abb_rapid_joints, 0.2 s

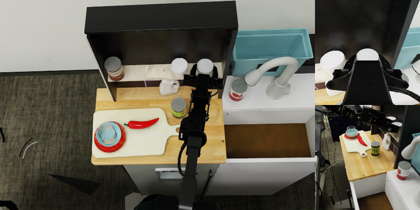R joints -9 1 30 0 -13 0, 416 -67 167, 93 -15 -35, -16 -99 1, 43. Camera -1 0 937, 39 7 -92, 1 -100 -7
MoveAbsJ [-9.2,1.5,29.6,0.5,-13.2,-0.5], vmax, fine, tool0;
g_MoveTo 42.9;

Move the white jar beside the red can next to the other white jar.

MoveAbsJ [-9.6,3.2,28.6,-0.5,-14.2,0.4], vmax, fine, tool0;
g_MoveTo 0.0;
